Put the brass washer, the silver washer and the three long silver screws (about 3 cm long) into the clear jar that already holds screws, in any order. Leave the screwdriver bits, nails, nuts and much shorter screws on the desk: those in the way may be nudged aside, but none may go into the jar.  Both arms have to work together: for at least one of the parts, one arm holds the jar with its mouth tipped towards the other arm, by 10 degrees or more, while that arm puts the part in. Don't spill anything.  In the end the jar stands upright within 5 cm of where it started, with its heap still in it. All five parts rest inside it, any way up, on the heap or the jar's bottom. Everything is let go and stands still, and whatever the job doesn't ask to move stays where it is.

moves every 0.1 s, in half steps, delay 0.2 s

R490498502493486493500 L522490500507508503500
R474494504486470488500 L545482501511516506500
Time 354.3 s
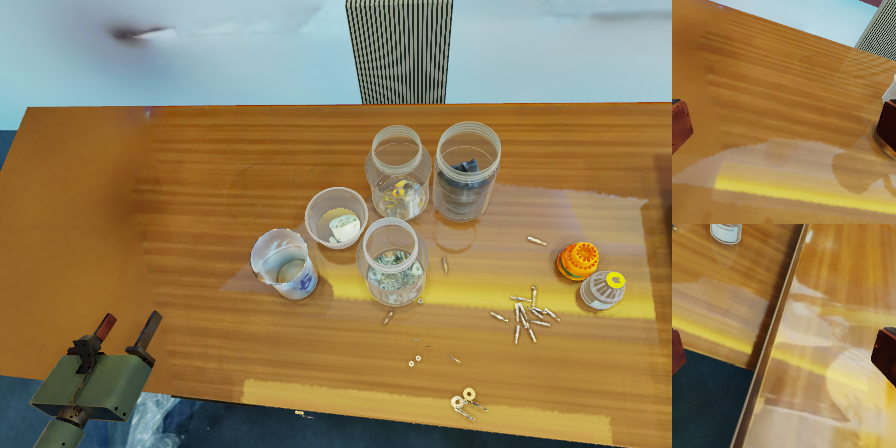C565 R595662234512563576592465515086e622645122 L392672287515538591596473495086e378662150

R461490508476456479500e593458611 L577472500518526511500
R453488510470446474500e619422661 L601462500523534517500
R445484513463446471500 L612462502523536515500
R434486517455450473500 L614462506522536511500
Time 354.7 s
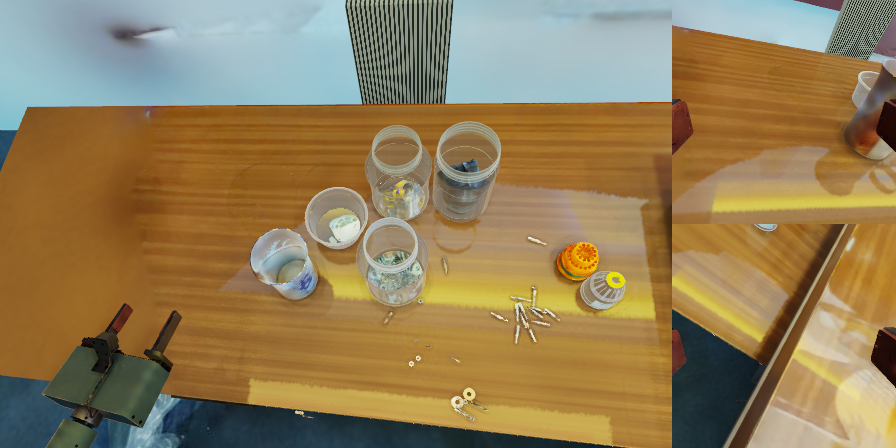C565 R591663235504572570584461536086e632641134 L402667288524531592596480481086e375662150

R415486524451486487500e458454768 L617466508520534509500
R405488527449522498500e391484744 L617472510517532505500
R410494522462542506500 L618476514514530502500
R430498515475558510500 L618480516512530500500
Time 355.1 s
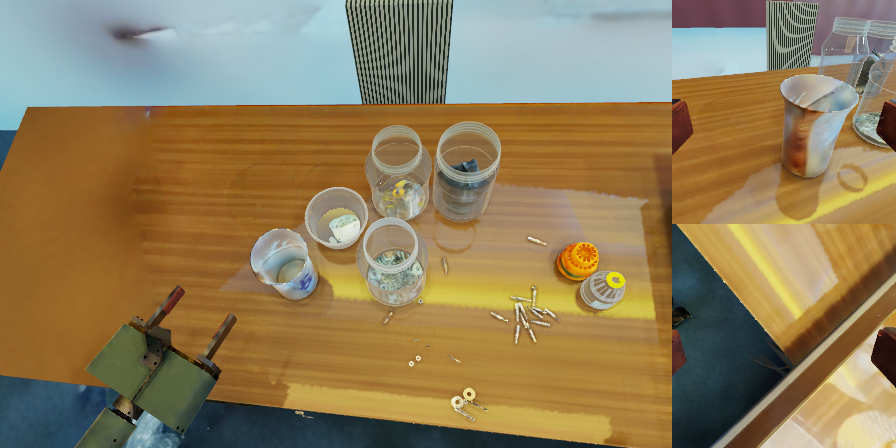C565 R576662238502593537569472567086e636628185 L430659289548519585587496451086e368665162

R443504511482562511500 L620484517508528497500
R447504512486564512500e412538534 L620486517505526495500
R451506510488566512500e412544522 L616486518505524493500
R449510508488566512500 L612486519505522493500
